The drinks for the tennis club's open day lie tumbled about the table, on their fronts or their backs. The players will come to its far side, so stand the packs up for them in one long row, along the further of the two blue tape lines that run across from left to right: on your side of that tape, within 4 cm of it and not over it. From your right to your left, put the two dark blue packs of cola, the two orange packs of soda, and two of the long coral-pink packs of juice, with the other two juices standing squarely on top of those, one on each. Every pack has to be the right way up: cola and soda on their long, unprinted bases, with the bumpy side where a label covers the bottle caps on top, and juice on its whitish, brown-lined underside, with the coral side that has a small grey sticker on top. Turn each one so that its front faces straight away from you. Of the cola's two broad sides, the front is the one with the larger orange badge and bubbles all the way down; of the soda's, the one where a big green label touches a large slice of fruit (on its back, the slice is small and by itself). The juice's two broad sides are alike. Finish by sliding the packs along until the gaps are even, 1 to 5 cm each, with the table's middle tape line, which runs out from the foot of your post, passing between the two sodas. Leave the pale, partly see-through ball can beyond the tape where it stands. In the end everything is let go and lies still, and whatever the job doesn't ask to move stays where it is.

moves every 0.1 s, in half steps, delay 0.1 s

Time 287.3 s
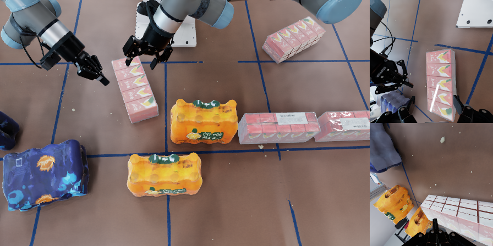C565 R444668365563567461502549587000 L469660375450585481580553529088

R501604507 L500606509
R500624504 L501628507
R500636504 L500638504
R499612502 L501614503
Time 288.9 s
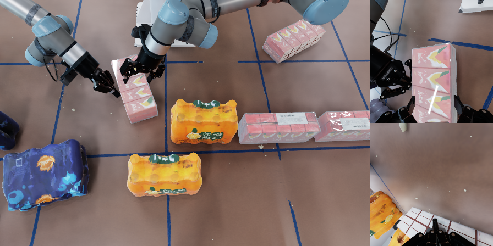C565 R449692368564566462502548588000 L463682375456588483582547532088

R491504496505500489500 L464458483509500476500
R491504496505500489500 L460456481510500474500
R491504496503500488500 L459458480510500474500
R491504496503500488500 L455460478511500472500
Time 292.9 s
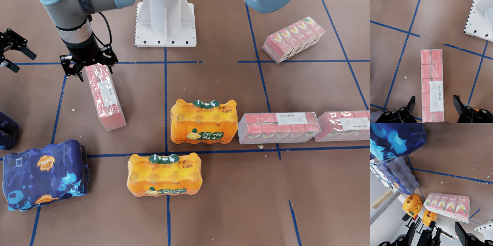C565 R392649366572560465508544590087 L438658364500600500594500535088

hold
L499516502
L498530504
L496564505
L495596506500498500500
L497622505
L500636504
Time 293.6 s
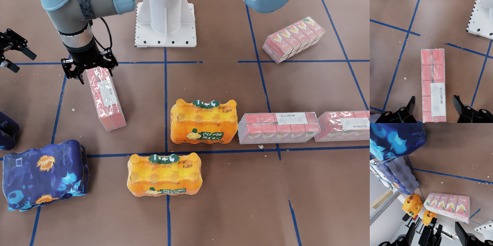C565 R392649366572560465508544590087 L437663364500600500593500536088

L503626504
L503610504
L503578504
L503550504
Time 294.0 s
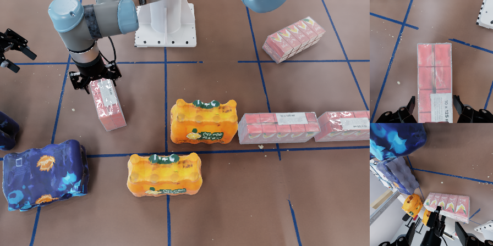C565 R392649366572560465508544590087 L437678364500600500593500536088

L501526503500500500469
L499512502500500500469
L499506502500500500469
L499502502
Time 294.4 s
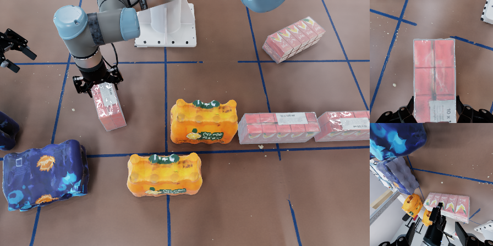C565 R392649366572560465507544590087 L438682364500600500593500536080

L499478502500500500483
L501452503500500500485
L501398503500500500485
L500348500500500500485
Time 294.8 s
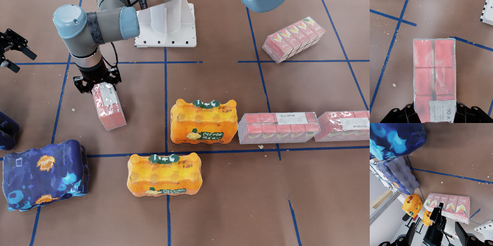C565 R392649366572560465507544590087 L438681365500600500593500536072

L502304496
L503272495
L510252494
L516240494
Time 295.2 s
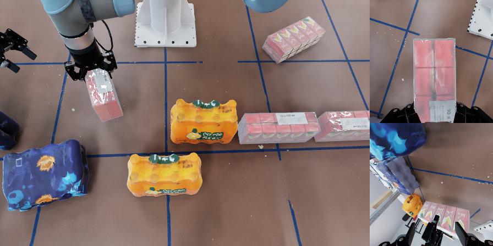C565 R392649366572560465507544590087 L438661365501600500593499537072

L572278484499490502490
L626320474499480502490
L678380461499468502490
L719430455500458500490
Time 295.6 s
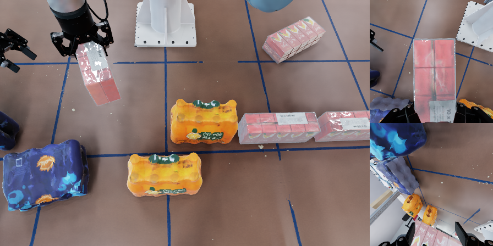C565 R392649366572560465507544590087 L444634363500600500592500539072

L741462452500450500490
L751480450500444500490
L756488448499438502490
L758492449499434502490
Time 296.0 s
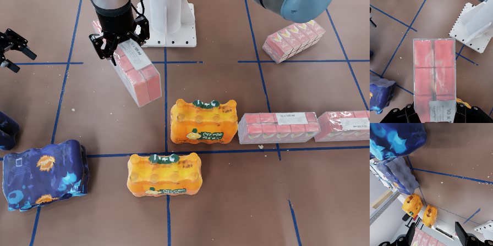C565 R392649366572560465507544590087 L467628358500600500584500554072

L760492448499432502490
L760492449500430500490
L760492449500428500490
L760494449500426500490
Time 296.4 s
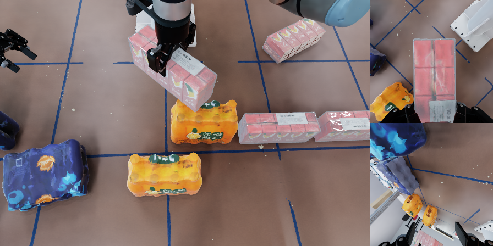C565 R392649366572560465507544590087 L498628352500600500566500575072

L760494449500428500490
L760494449499428502490
L760494449499432502490
L760494449499434502490
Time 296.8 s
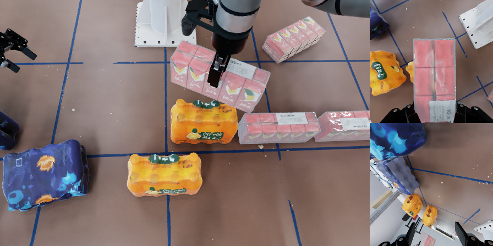C565 R392649366572560465507544590087 L533628345500600500538500593072

L760494449499438502490
L759494451500442500490
L742514454500448500490
L727534458500456500490
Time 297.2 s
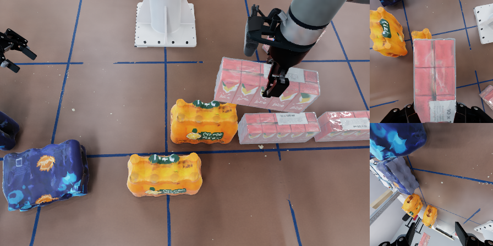C565 R392649366572560465507544590087 L564628339500600500512500599072

L673574468499468502490
L627610477499478502490
L578620486499486502490
L544618492500492500490
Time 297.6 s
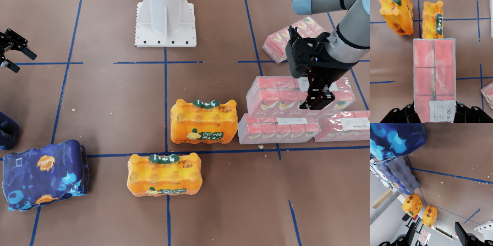C565 R392649366572560465507544590087 L584634335500600500498500600072

L521590499
L511558501
L504532500
L502514501
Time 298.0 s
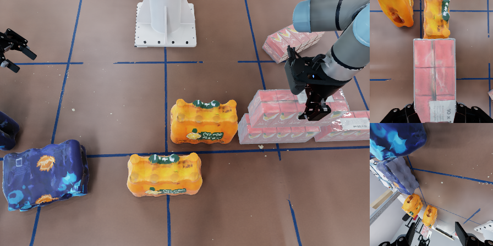C565 R392649366572560465507544590087 L590648334500600500495500600072

L502506501
hold
hold
hold
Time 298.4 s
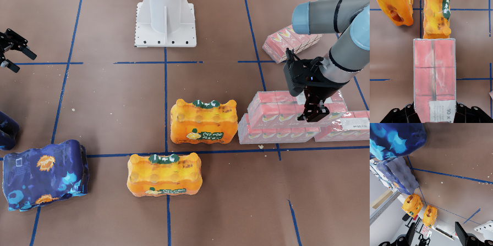C565 R392649366572560465507544590087 L590649334500600500495500600072

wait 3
L498506499
L498516499
L498528499
L500542500
L500544500
L502546501
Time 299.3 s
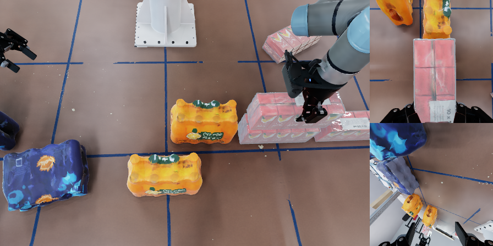C565 R392649366572560465507544590087 L590651334500600500495500600072

L502534501
L502524501
R525504503491490505500 L500514500500500500516
R548506507484482510500 L500508500500500500516
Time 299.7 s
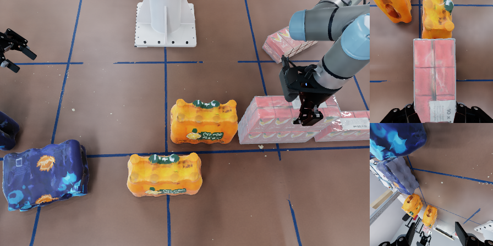C565 R392649366572560465507544590087 L590656334500600500495500600072

R599512516463460522500 L500504500500500500516
R642516524444440533500 L500500500500500500516
R670518529425420541486 L502470501500500500508
R684520533413406547486 L502440501
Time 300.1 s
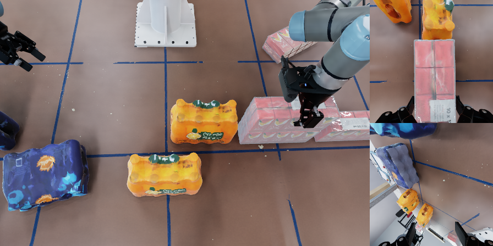C565 R399650367572561466496552585087 L590656334500600500495500600088

R684520533406398548473 L495426520498506499500
R681520534401392548473 L487420536496512498500
R673518532400388547470 L474426587493530497500
R667518531400386547472 L464432631489546495500
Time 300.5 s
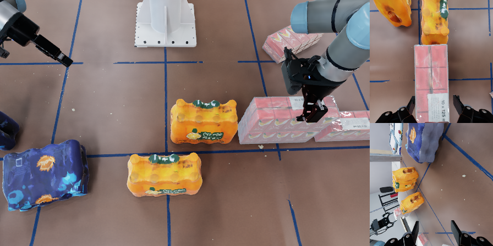C565 R420652370571564472455573552073 L589650335500600500496500600088

R659516530399386545469 L458434680486564491500
R653516529400384543471 L460434712486578489500
R648514529400382538469 L475432732485592484500
R644514527400382536472 L489432743485604480500
